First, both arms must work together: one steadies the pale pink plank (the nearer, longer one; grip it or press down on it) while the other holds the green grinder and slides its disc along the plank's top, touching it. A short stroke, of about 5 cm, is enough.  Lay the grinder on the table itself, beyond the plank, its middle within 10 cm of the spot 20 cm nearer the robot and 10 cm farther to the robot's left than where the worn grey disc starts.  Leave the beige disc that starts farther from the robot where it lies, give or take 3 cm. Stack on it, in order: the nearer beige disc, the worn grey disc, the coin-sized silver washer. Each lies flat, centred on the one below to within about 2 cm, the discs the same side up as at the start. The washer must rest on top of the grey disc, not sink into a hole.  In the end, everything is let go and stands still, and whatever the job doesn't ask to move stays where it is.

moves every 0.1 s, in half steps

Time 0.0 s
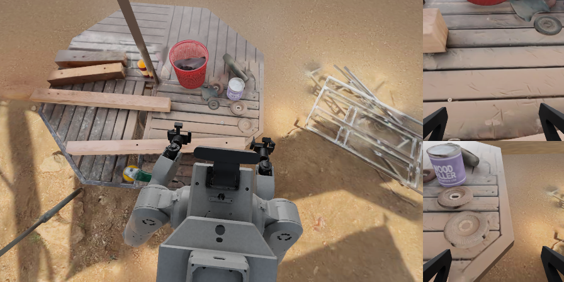C571 R577793355509537592600500490089e557782197 L456793366509560579599500489089e413780223

R494498501498492496500 L491498489498508502500
R488496499493486495500 L482492478497516506500
R482496498489476489500 L466490463495524511500
R476490501489470487500 L459488454494530515500e345410500
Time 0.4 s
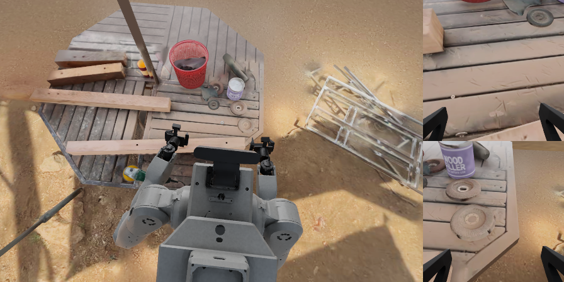C571 R574793354499542591600496502089e565782197 L453792362516562577598502478089e402775222

R476488503488466485500 L458490446492536515500e326382506
R480488502486466485500 L453488439490542517500e314354511
R478488502486466483500 L448482429490550519500e308324512
R476488503488466483500 L442480422488556521500e308298514
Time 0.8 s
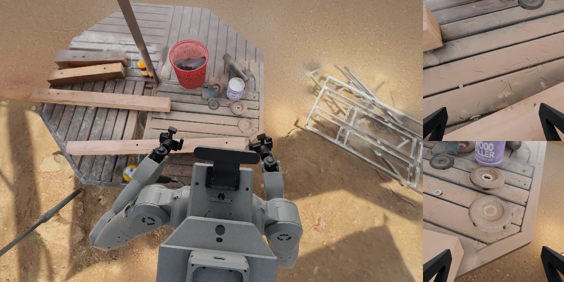C571 R568792354482552584596489527089e585780202 L447791356523566571593506464089e382761222

R476490503488466485500 L440482412486562522500e318280513
R478490500486466485500 L440482404484566524500e338276505
R480490502488466483500 L441484398482572524500e365288496
R478490504488466483500 L442486391482576524500e417344460
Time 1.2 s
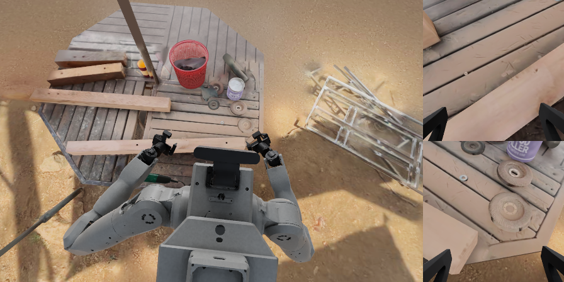C571 R562792353468562572584484551089e604776210 L440789348532570564584510447089e368743220

R480494502488466483500 L440490386481580526500e467396431
R482494504488466483500 L435494380479580526500e505442413
R485496506488466483500 L427502379479574526500e530474406
R483496506488466483500 L421508382479568526500e547498409
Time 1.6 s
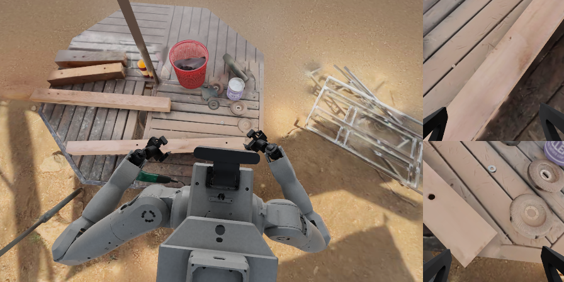C571 R556792352457572555567484573089e621770224 L434786337544576548561513422089e366735213

R483496508488468483500 L418514386479564526500e552510416
R479496508488468485500 L414518392481560528500e551516428
R479498510490468485500 L415522400483556526500e548518441
R477500510490466483500e544462594 L422524412484550524500e543518451
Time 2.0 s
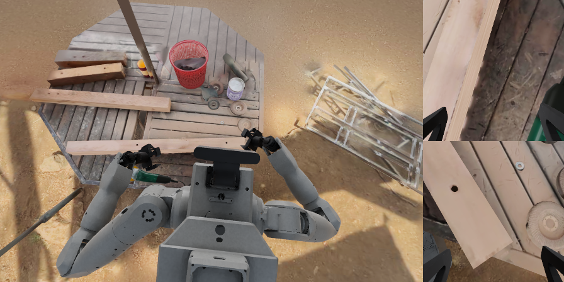C571 R551794351454580538547486587089e631763239 L423788321547586523527511404089e372737203

R475502511488464483500e535464599 L436522428488542517500e534516464
R473504511488462483500e525468604 L452518447493534513500
R469506511486458481500e515472609 L459514454495532511500
R469506511486458481500e507476608 L459516452493530511500e522514484
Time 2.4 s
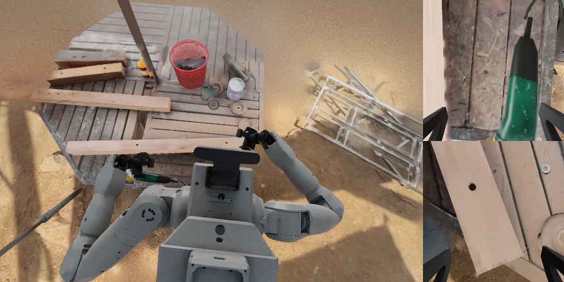C571 R546796351454586522529491595089e635759252 L413792308542591504499505400089e376738198

R475502513490466485500e501482586 L473512473497518508500e533530487
R477500512493468487500e496486579 L480508482499512506500
R479498514493474489500e493490567 L482504484498516504500
R482494516495482492500 L482506480497516506500e523524494
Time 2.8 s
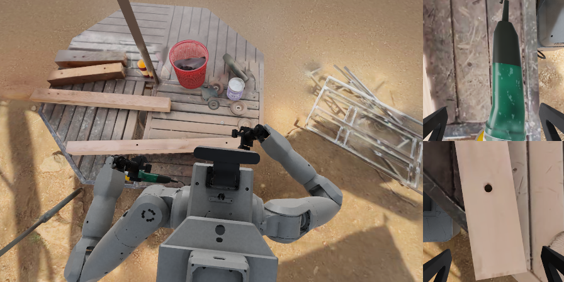C571 R543798351459591507510497599089e635756264 L409793302538592496486502401089e379740196

R485494514500486496500 L480506482499512506500e533534492
R489496507500490498500 L491504495502504502500
R490500501498492498500 L493502495500504500500
R490500501498492498500 L489504493498508502500
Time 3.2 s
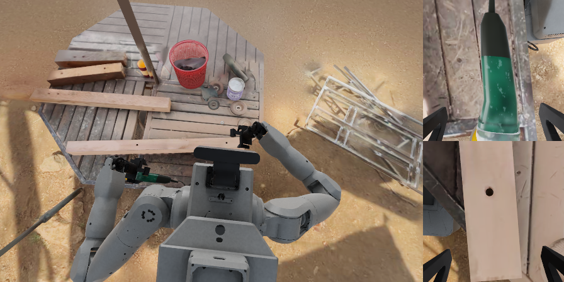C571 R542798352461592502503499600089e634756269 L407794300536593494480501402089e383743195

R486500503498492498500 L489504489498508504500e510508497
R486500503500492496500 L489504489498508504500e514512495
R488500503500492498500 L493502493500506502500
R490496503e489510507
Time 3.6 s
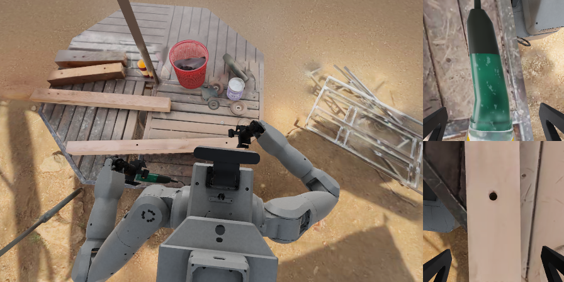C571 R540798352462593499498500600089e633756272 L405795298534593490475499403089e384744195

R494496503e490510501
R494498501
R494500499
R496500498
R496500498
R494500499
R494500499
R496500500
R496500500
R496500498
R494500499
R494498499
R494522497 L498526502500498500500
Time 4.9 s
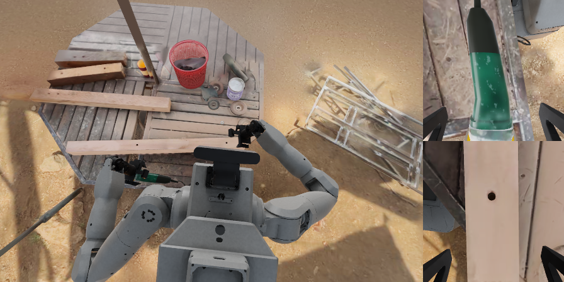C571 R540798352462593499497500600089e632757272 L405795298534594491475499403089e384744195

R495544492 L499550506500496500500
R495556492 L500570504500492500500
R493552491 L501566506500492500500
R492532497 L500546504
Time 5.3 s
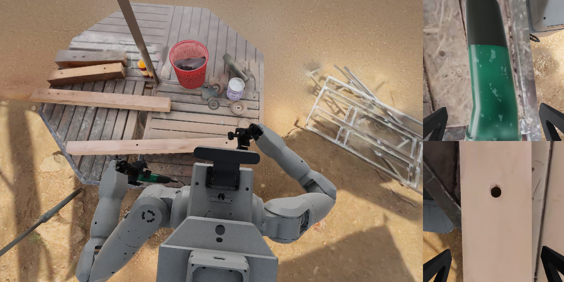C571 R540808351462593498497501600089e631759269 L405808299534594492479499402089e386747195

R494526501 L500538502
R496528500 L498534504e520524502
R496530500 L500532502e522524502
R494522497 L504522500
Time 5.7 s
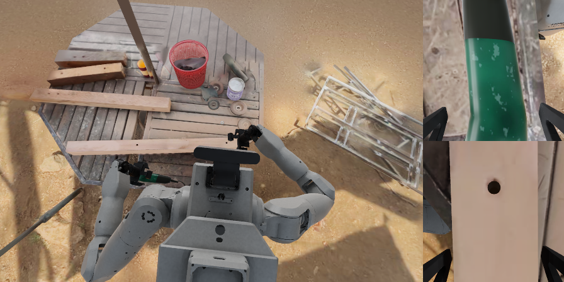C571 R540813351462593499498501600089e630761268 L405814299534594492479499402089e389750196

R492508499e487514495 L502518500
R492500501e489512495 L502518500
R492498499 L500518498
R494498499 L502516500
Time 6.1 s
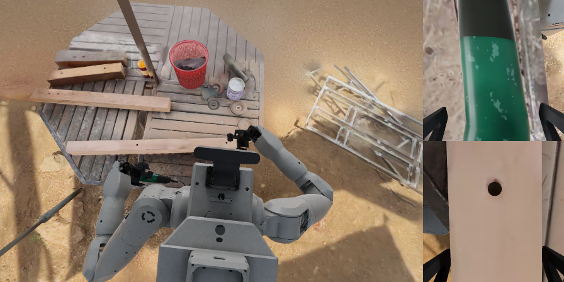C571 R540814351462593499498500600089e628762267 L404817299533594492479499402089e390751196

R494498499 L500518500e514514503
R494498499 L502518500e516516500
R494498499 L504514502
L504508500500498498460
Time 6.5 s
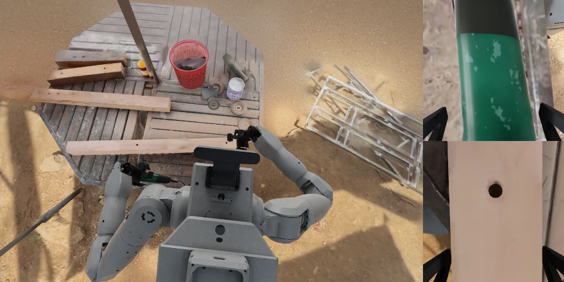C571 R540814351462593499497500600089e628762267 L405820299534594492479499402082e391753196

L500502500500498500460
L500502500500500500465
L502502502502500498478
L502502502502498498478
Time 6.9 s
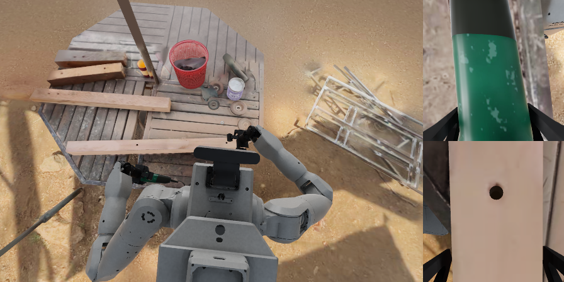C571 R539814351462593499497500600089e628762267 L405820299534594491478499402062e391753196

L502502502500498500479
L502502504
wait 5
L494478517
L487456530
L491432531
L496410535
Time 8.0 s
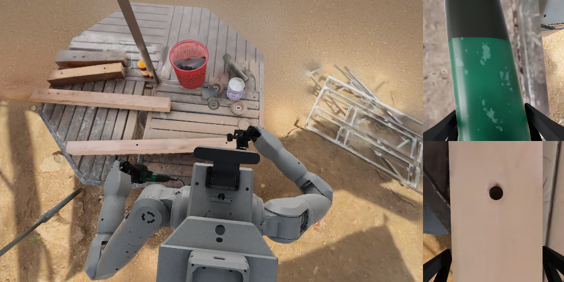C571 R539814351462593499497500600089e628762267 L403818299534593488480495402060e390753198

L500500500500500500481
L500500500500500500481
L505510506502498500481
L509500489
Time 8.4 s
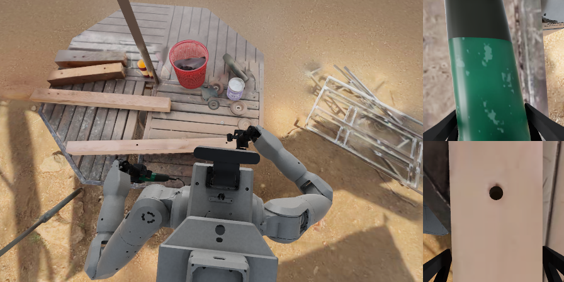C571 R539814351462593499497500600089e628762267 L402819299533594488482494402059e390753198

L508500499
L508498499
L504498500
L505474514506504495490
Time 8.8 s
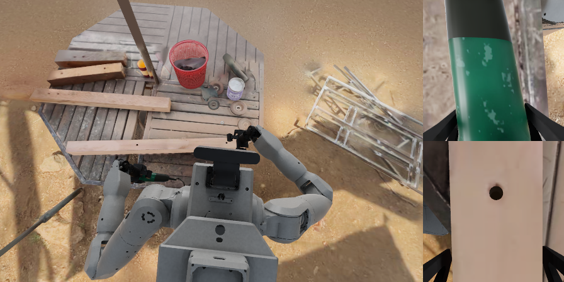C571 R539814351462593499497500600089e628762267 L402819299532594488482494402059e390753198

L509452525510506495490
L511428529508506495490
L507406531508506497490e455470515
L506404534510506497490e449462515
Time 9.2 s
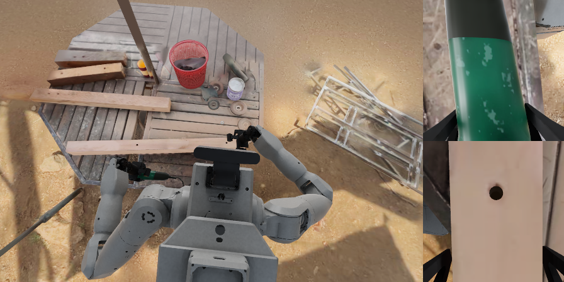C571 R539814351462593499497500600089e628762267 L402810302535593489480496402059e387751199

L507406529508506499490
L510408521504504500490
L516412516504504498490
L524418534506502497490e457472529
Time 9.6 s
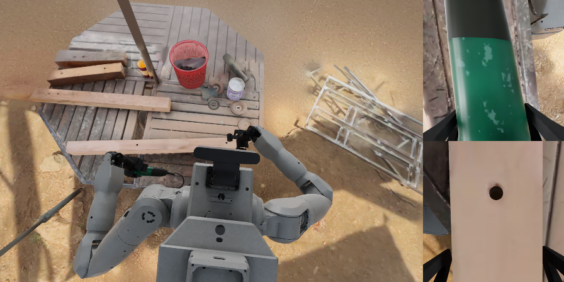C571 R539814351462593499497500600089e628762267 L403796305534593490481497402059e380747203

L531424547506500497490e445470546
L533428549504502500490
R500500500500500500461 L540446556506500499490
R500500500500500500461 L547466565506496497490
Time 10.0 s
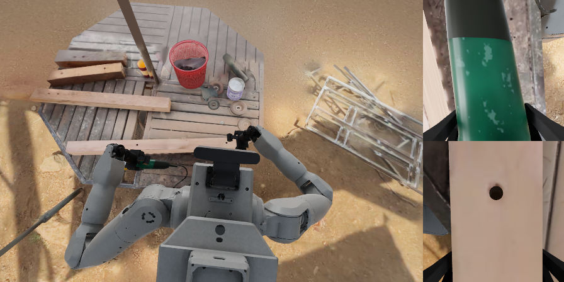C571 R539814351462593499497500600072e628762267 L408789314535593491485497401059e372744211

R500500500500500500475 L554476571506494497490e450482578
R500500498500500500483e493508495 L533472549e454470557
R500500500500500500483e493508495 L530470551504500502490e454470563
R500500498500500500483 L540476556502498500490
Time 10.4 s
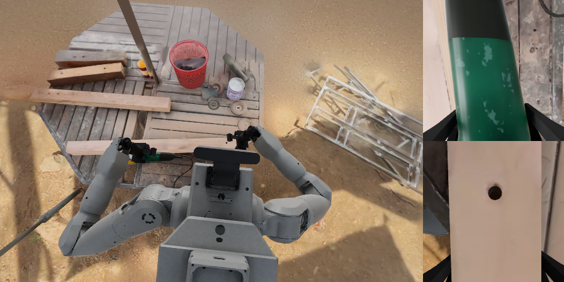C571 R539814351462593499497500600068e627763267 L415789323534594493490497401059e365741222

L553478567504496498490
L536466553506498497490e468478564
L532462557508498497490e465468568
L539470560504496500490
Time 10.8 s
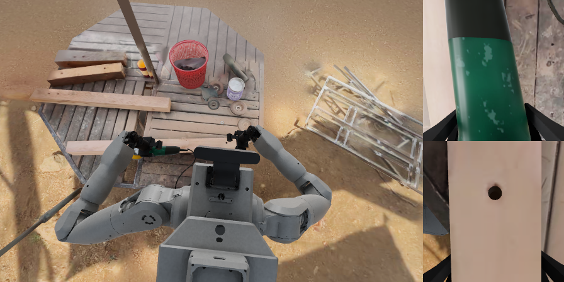C571 R539814351462593499497500600068e627763267 L422790332534594495495496400059e360739235

L551474569504496498490
L536462557508498497490
L535458569510496497490e481480572
L540464576508494497490e487484584
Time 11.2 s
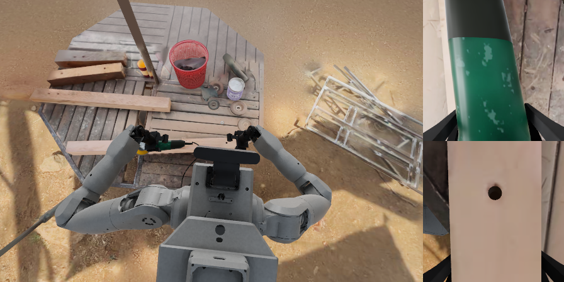C571 R539814351462593499497500600068e627763267 L428791341535594496500496400059e358738247

L544468570506496497490
L531478565508496497490e504508562
L521494566510496497490e509514547
Re492508497 L498506542510498497490
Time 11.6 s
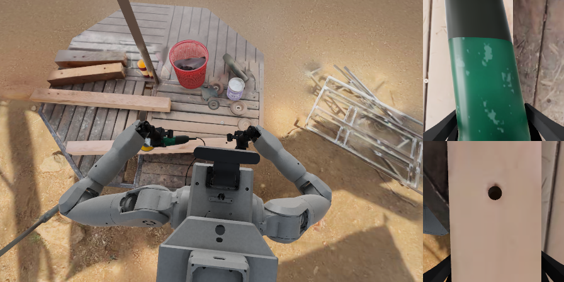C571 R539814351462593500497499600068e627763266 L432795348534594497503496400059e359739256

Re491508495 L480510516508500497490
L475514495504502498490
L476520484
L470512487
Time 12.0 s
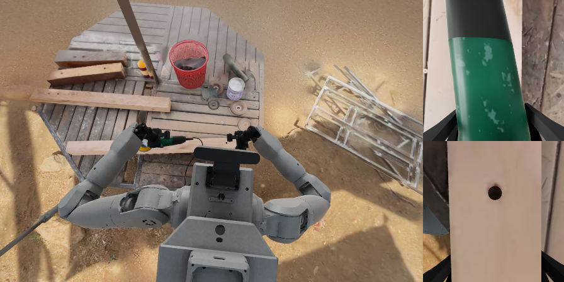C571 R539814351462593500497499600068e626764266 L427799348535594500503499400059e359739252

L458520484
L448516485
L441514490
L459516490
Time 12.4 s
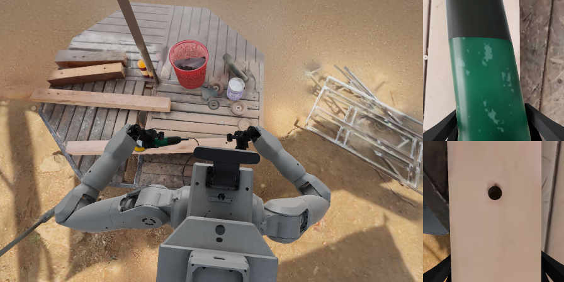C571 R539814351462593499497500600068e626764266 L420799348536593501503500400059e358737247

L463516492
L463512492
L459514490e492482485
L465516492e493486491
